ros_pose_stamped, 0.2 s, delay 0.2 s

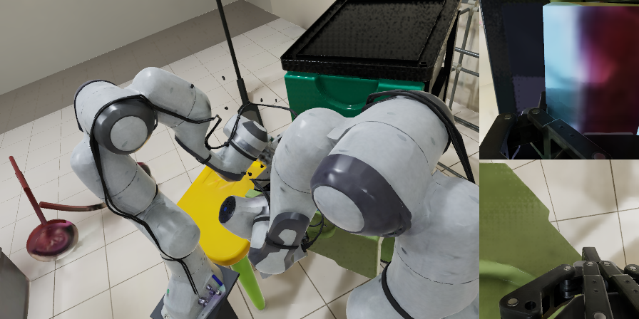R 175 13 564, 34 -33 -88, -51 72 -47, 0. L 352 22 653, 1 -75 -66, 6 66 -75, 80. Camera -303 -283 1457, 57 50 -65, 47 -85 -24
right_pose: {position: {x: 0.1753, y: 0.0135, z: 0.5638}, orientation: {x: -0.304, y: 0.921, z: -0.215, w: 0.114}}
right_gripper: {position: 0.0001}
left_pose: {position: {x: 0.3518, y: 0.0217, z: 0.6534}, orientation: {x: 0.026, y: 0.912, z: -0.410, w: 0.017}}
left_gripper: {position: 0.0804}

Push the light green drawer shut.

right_gripper: {position: 0.0000}
left_pose: {position: {x: 0.3515, y: 0.0225, z: 0.6536}, orientation: {x: 0.026, y: 0.912, z: -0.409, w: 0.017}}
left_gripper: {position: 0.0884}
